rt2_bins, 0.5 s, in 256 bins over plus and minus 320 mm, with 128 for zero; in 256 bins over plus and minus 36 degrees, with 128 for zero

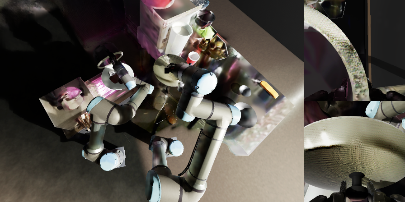R 440 -212 643, 71 0 -70, 0 100 0, 35. L 757 162 440, 84 46 29, -25 -15 96, 28. Camera 75 16 1185, 32 -14 -94, -17 -98 9

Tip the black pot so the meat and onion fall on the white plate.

0 128 128 128 128 128 128 255 137 134 132 115 152 130 255
